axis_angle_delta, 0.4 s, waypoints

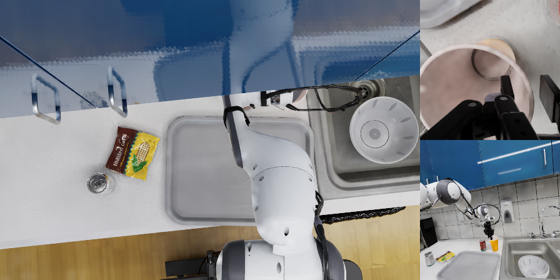R 686 -131 106, -12 -11 -99, 57 81 -16, 29. Camera 421 71 1372, 10 -1 -99, -11 -99 0

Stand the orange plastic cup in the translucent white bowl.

position: 0.6 -0.3 0.0; rotation: -0.08 -1.00 -0.01 1.6; gripper: 0.0
